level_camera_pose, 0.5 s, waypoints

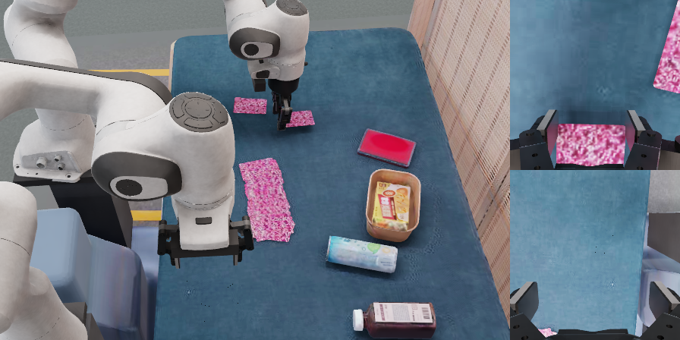R -79 837 498, -3 100 -3, -100 -3 -8, 85. L 60 1101 1076, -5 100 -4, -16 3 99, 52. Camera 1142, 0 77 63, 100 0 0
R480709374497600497400497492085 L515775519495600496484503599052

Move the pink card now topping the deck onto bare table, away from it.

L517780520495600498486501599049
